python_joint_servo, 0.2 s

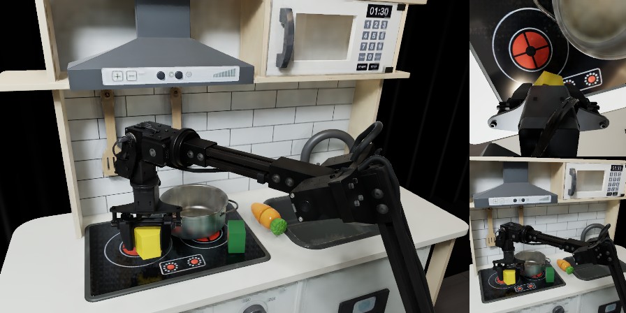R joints 31 27 -26 0 89 53, 344 208 42, -1 0 -100, -38 -93 0, 38. Camera -95 293 352, 83 -42 -37, -44 -90 3
arm.servo_j([0.540, 0.468, -0.448, 0.007, 1.561, 0.929])
arm.gripper.move(0.038)

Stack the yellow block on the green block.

arm.servo_j([0.521, 0.428, -0.413, 0.000, 1.560, 0.905])
arm.gripper.move(0.000)
